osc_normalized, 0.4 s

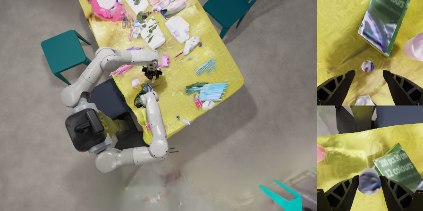R 331 5 105, -15 2 -99, 11 99 1, 36. L 470 173 84, -17 -19 -97, -77 64 1, 51. Camera 324 -162 1429, 6 9 -99, 87 -49 1

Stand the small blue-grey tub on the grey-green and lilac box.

[-0.005, 0.010, -0.001, 0.001, 0.002, 0.024, 0.37, 0.000, 0.000, 0.000, 0.000, 0.000, 0.000, -0.21]
